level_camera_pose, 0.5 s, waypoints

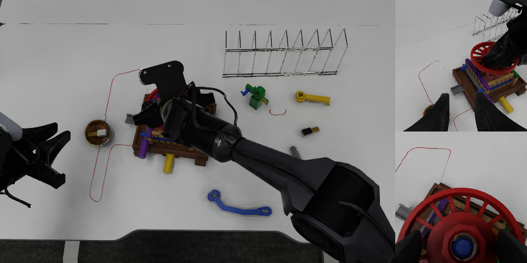R -63 713 392, -17 80 58, 95 -2 30, 69. L -249 603 272, 51 46 73, 82 -1 -57, 23. Camera 853, -1 91 42, 100 1 0
R484678348483580558595498530069 L438651318551546573582499443023

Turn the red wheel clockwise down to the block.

R485677348460580546574499567070
